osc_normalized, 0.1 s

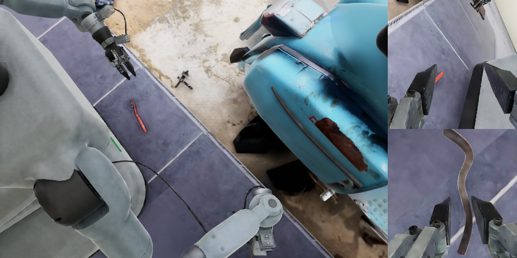R 201 -624 226, -26 -36 -90, -81 59 0, 25. L 232 132 343, -4 -93 -36, -52 -29 80, 54. Camera 149 -343 1415, 13 16 -98, 78 -63 0

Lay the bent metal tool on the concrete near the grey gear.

[0.006, -0.005, 0.010, -0.003, -0.003, 0.002, 1.00, 0.000, 0.000, 0.000, 0.000, 0.000, 0.000, -0.07]
